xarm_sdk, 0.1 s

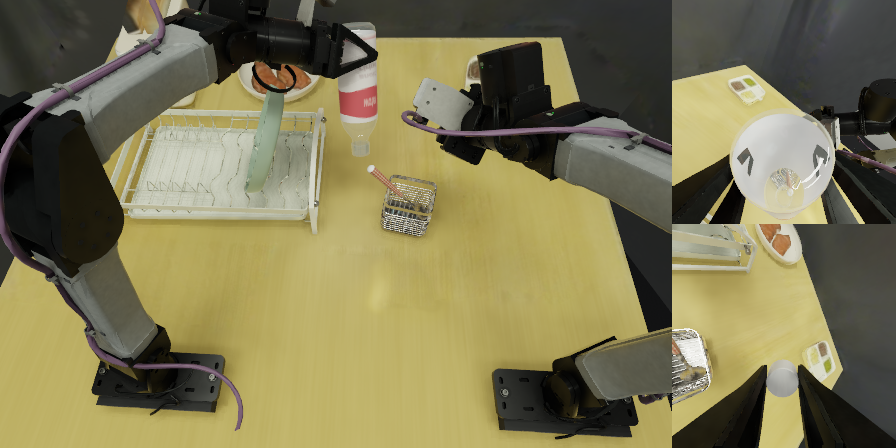R 397 -139 199, 69 27 -67, 71 -39 58, 31. L 432 12 304, 27 -90 -35, -77 -42 48, 56. Camera -74 7 710, 47 5 -88, 5 -100 -3
right.set_servo_cartesian([397.3, -138.6, 198.9, 138.8, -27.3, 83.5])
right.set_gripper_position(291)
left.set_servo_cartesian([432.0, 11.6, 304.2, 126.3, -53.9, -13.7])
left.set_gripper_position(533)

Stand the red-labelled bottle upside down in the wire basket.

right.set_servo_cartesian([412.1, -151.9, 164.4, 158.6, -28.9, 60.0])
right.set_gripper_position(0)
left.set_servo_cartesian([428.9, 8.4, 307.9, 156.8, -72.2, -43.3])
left.set_gripper_position(426)
